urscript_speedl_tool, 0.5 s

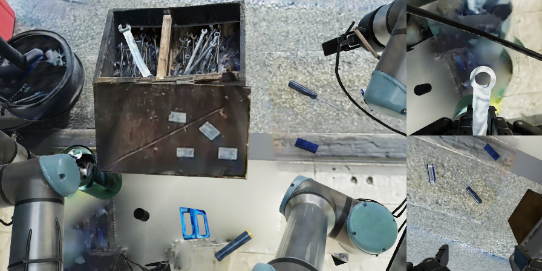R 237 648 456, -15 88 46, -96 -1 -28, 88. L -498 801 190, -3 100 -9, -97 -1 25, 22. Camera 1064, -12 93 36, 99 13 0

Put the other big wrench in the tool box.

speedl(in_tool([0.000, 0.000, 0.000, 0.00, 0.00, 0.00]), a=5) # right
rq_move(0) # right
speedl(in_tool([-0.002, 0.000, -0.003, 0.00, 0.00, 0.00]), a=5) # left
rq_move(255) # left
